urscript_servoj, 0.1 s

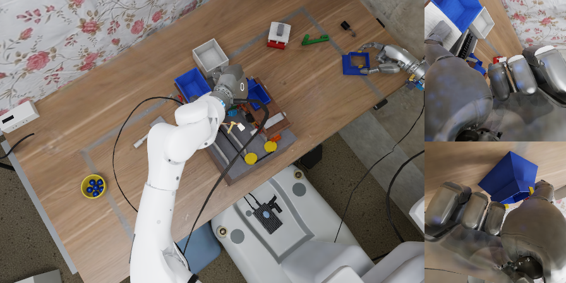R joints -75 -48 11 -50 -3 47 8, 434 -534 43, 43 56 -71, -80 60 -1, 73, tips -72 -120 238, -68 -206 238, -29 -143 139, -8 -143 134, 11 -149 126. L joints -14 49 56 -103 59 -56 -19, 568 41 316, 66 12 -74, 21 -98 2, 92, tips -78 116 219, -80 227 219, -33 153 124, -12 156 120, 8 161 112. Camera 275 271 1205, 20 -14 -97, -58 -81 0
servoj([-1.3173, -0.8417, 0.1937, -0.8739, -0.0501, 0.8135, 0.1316]) # right
rq_move(60) # right
set_thumb([-0.072, -0.120, 0.238]) # right
set_index([-0.068, -0.206, 0.238]) # right
set_middle([-0.029, -0.143, 0.139]) # right
set_ring([-0.008, -0.143, 0.134]) # right
set_little([0.011, -0.149, 0.126]) # right
servoj([-0.2484, 0.8470, 0.9837, -1.7949, 1.0279, -0.9785, -0.3367]) # left
rq_move(7) # left
set_thumb([-0.078, 0.116, 0.219]) # left
set_index([-0.080, 0.227, 0.219]) # left
set_middle([-0.033, 0.153, 0.124]) # left
set_ring([-0.012, 0.156, 0.120]) # left
set_little([0.008, 0.161, 0.112]) # left

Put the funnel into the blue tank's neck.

servoj([-1.2530, -0.8193, 0.1575, -0.8035, -0.0834, 0.8430, 0.1145]) # right
rq_move(57) # right
set_index([-0.068, -0.205, 0.238]) # right
rq_move(0) # left
